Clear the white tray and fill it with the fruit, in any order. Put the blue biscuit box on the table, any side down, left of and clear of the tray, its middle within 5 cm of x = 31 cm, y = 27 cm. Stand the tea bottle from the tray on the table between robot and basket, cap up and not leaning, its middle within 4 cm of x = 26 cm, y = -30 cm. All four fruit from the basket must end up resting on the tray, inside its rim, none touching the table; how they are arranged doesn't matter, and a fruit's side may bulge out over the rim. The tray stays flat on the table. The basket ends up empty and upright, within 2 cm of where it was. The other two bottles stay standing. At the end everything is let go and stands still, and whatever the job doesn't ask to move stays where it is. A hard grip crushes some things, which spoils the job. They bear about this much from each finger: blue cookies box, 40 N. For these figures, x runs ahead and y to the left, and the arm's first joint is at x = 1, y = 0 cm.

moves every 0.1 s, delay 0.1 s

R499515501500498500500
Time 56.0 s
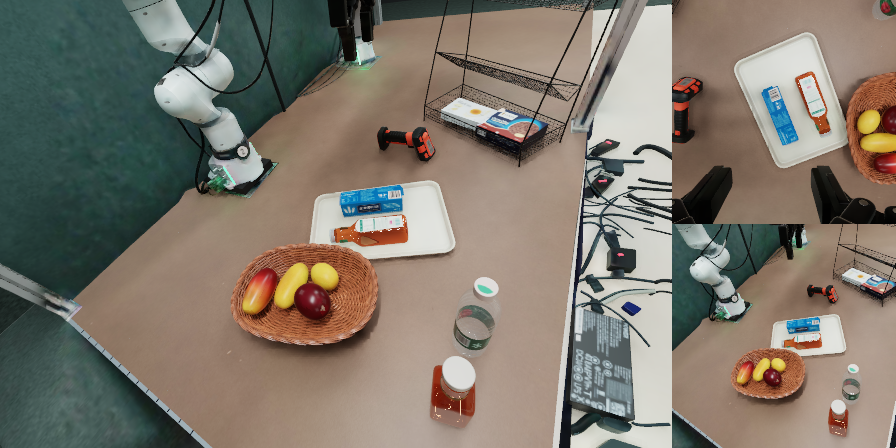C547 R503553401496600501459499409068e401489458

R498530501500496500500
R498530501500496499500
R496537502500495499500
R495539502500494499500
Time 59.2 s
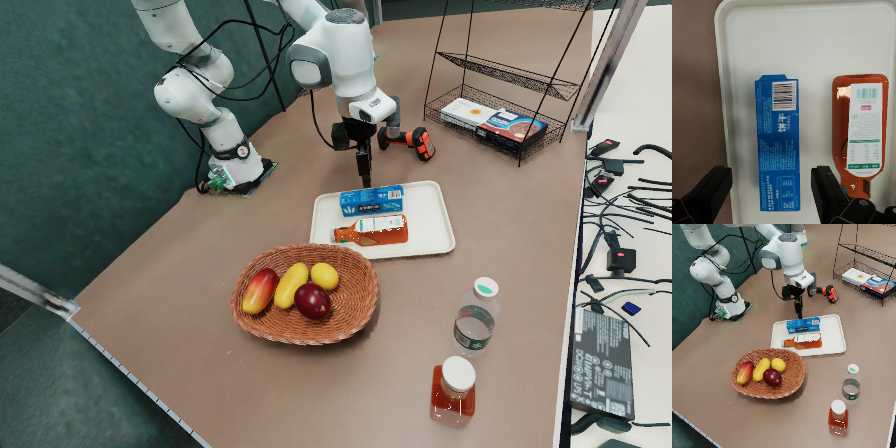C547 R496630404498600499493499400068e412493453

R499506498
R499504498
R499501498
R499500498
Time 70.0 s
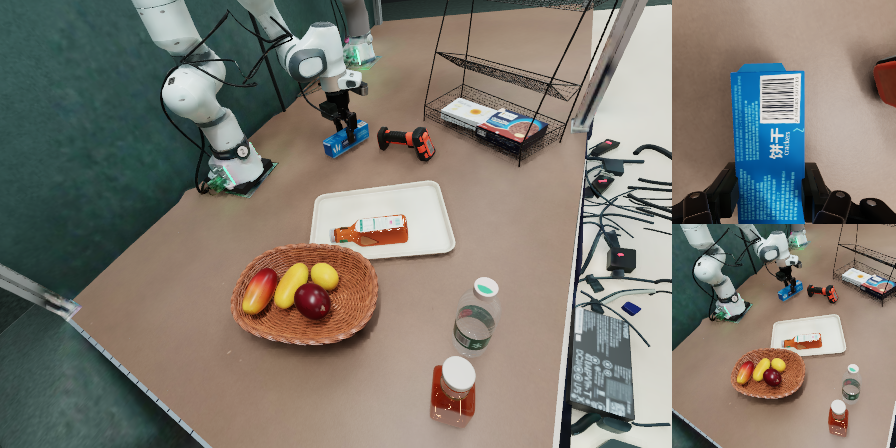C547 R480652491500600499559499419048e414492470

R503502502
hold
hold
hold
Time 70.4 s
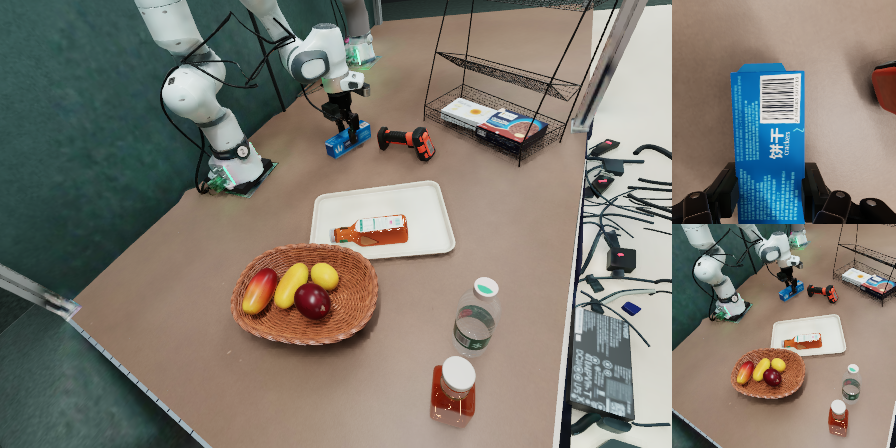C547 R482653492500600500558500419048e416493470

R499498500
R499498500
R499498500
R499498500
R499498500
R499498499
R499498499
R499498499
R499498498500499500521
R499498498500499500521
R499498498500499500521
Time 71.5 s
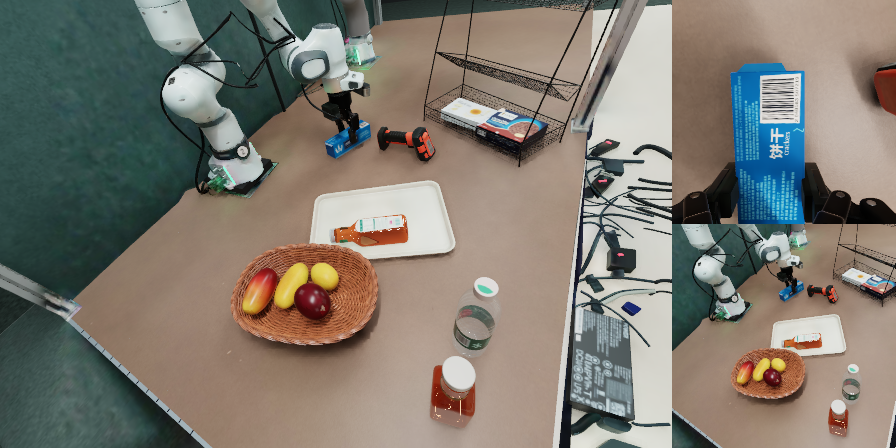C547 R482653492500600500559500420052e415493470

R499497499500500500516
R497489498500500500506
R494481498
R495468494500503500500
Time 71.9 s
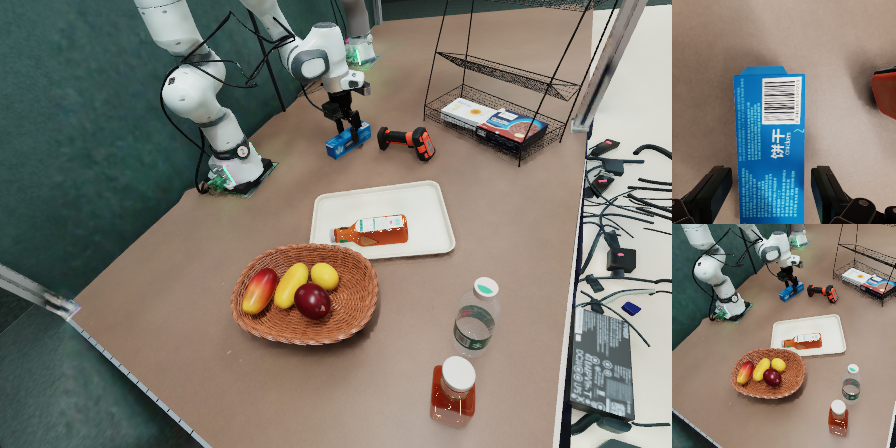C547 R483652492500600500560500420068e413492470

R496457491500505499500
R496463478500507498500
R495474466500508498500
R493486455501509498500
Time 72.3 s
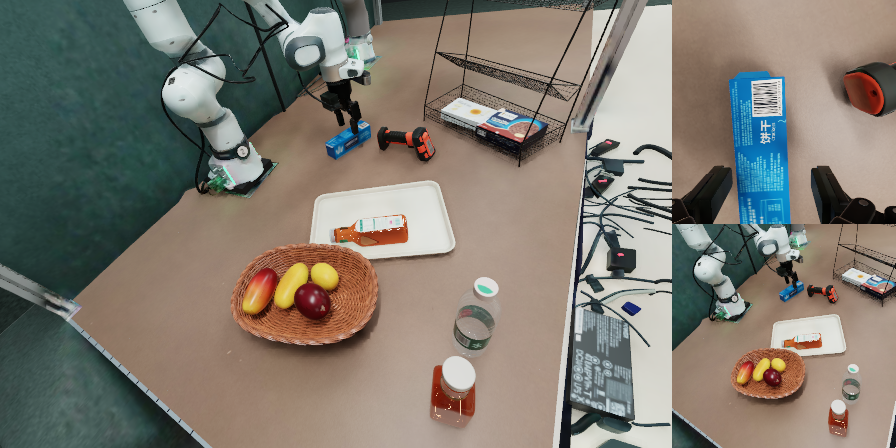C547 R484642488502600500556499417068e404490471

R492496463501507500500
R494501462501507500500
R497503462501508499500
R499503457502508498500
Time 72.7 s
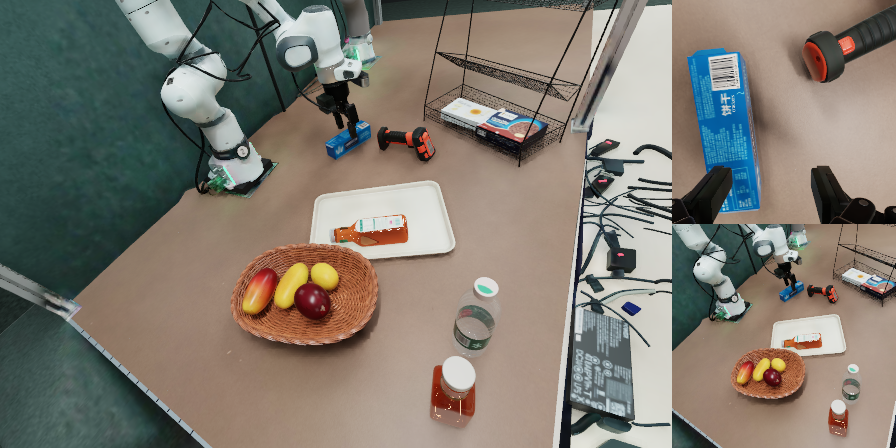C547 R483639476504600500551498414068e398488470

R499503466502506498500
R498502464502507498500
R499502463501507498500
R500502458501508498500
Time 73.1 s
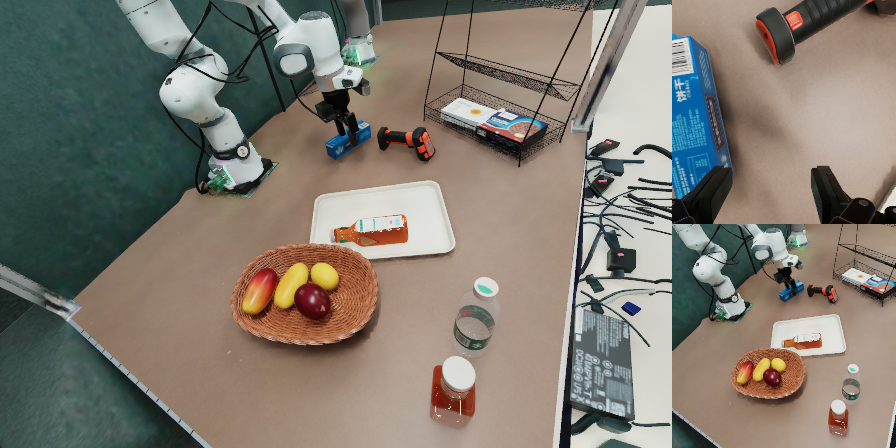C547 R484640465506600501545498411068e398488468

R499502466501507499500
R499502464502507498500
R500503463502507498500
R501503457502508498500
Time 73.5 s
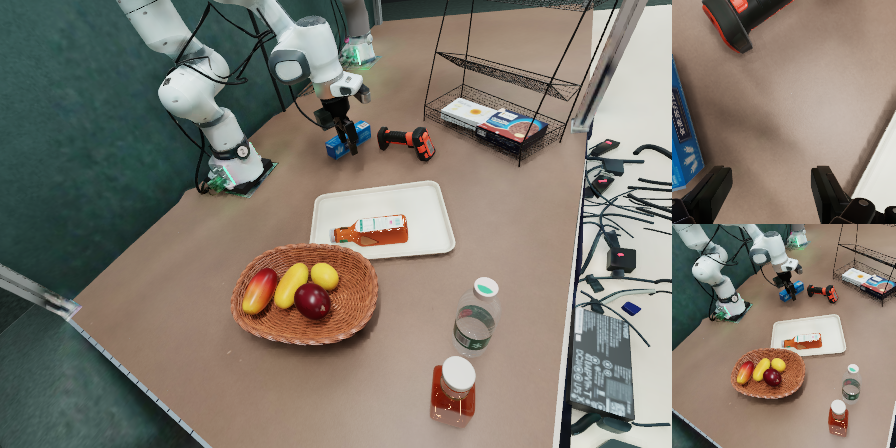C547 R484639453508600501539497408068e398488466

R500504466501507499500
R502505464501507499500
R504505462502507498500
R506506456502508498500
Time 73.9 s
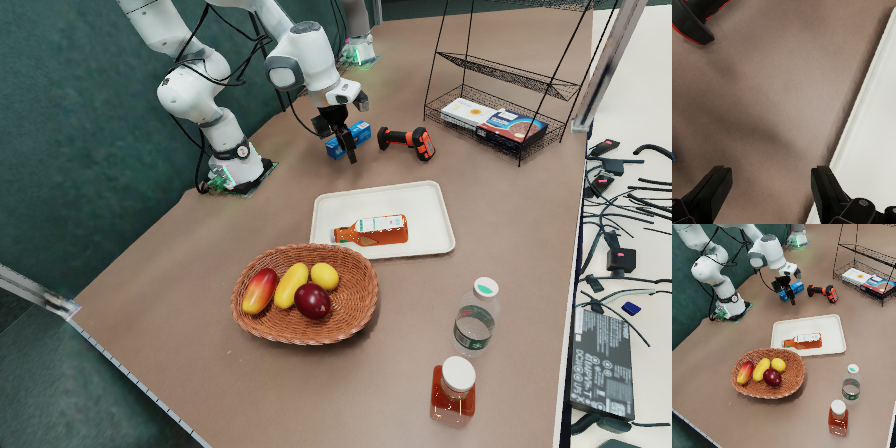C547 R484639442511599500533497406068e398488464

R506507464502506499500
R507509462502507499500
R508511460502507499500
R509512454502508499500
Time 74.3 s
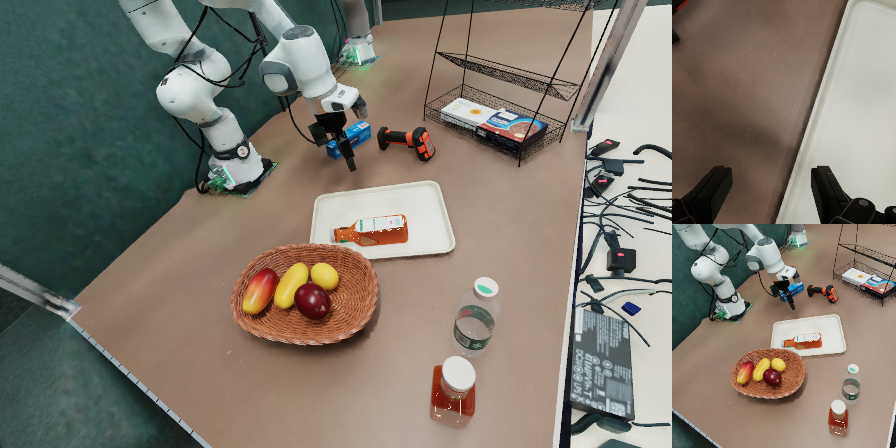C547 R484637431514599500527497404068e398488462

R507513462502506500500
R507514460502507500500
R508514458502507500500
R508514452502508500500
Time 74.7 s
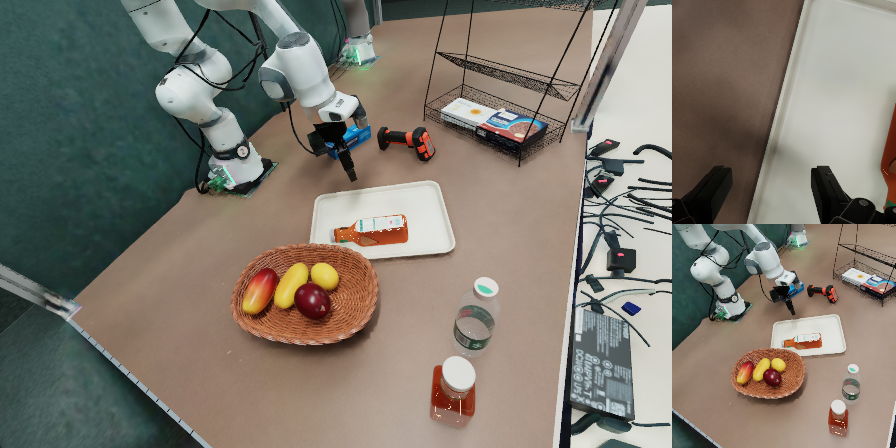C547 R485637420516599500521497402068e401489459

R507514461502507500500
R507514459502507500500
R507515458502507500500
R507514453502508500500
